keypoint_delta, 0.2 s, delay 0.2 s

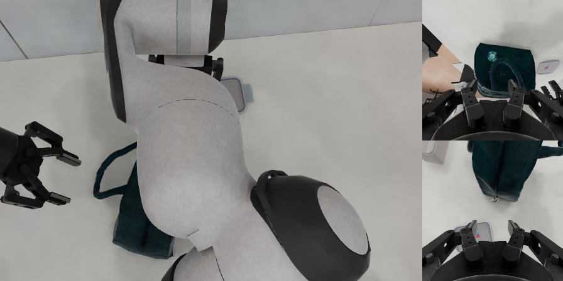R -50 884 434, -5 96 -27, -100 -5 3, 59. L -243 818 241, 70 70 -15, 16 5 99, 59. Camera 1017, 0 93 36, 100 0 0

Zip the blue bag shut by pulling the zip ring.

done
